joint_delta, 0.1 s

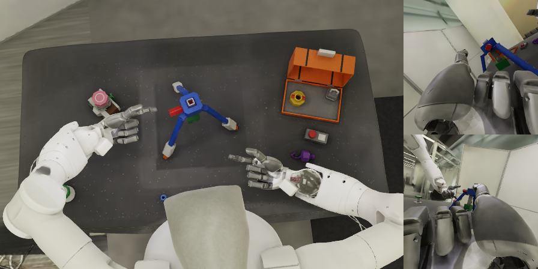R joints 64 -70 -19 107 41 31 -10, 338 -111 181, 26 73 63, 5 -67 74, 55, tips -54 -65 199, -51 -129 198, -23 -77 97, -4 -81 91, 15 -88 82. L joints 101 -41 -58 72 58 48 -13, 495 148 191, 6 -91 41, 15 -40 -90, 76, tips -55 55 200, -54 146 199, -21 75 100, -1 76 94, 18 83 84. Camera 75 26 1538, 24 -2 -97, -10 -100 0

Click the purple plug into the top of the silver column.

R506490503487453515508502t500500500i500500500 L466483532497544495466502t500500500i500500500m500500500r500500500
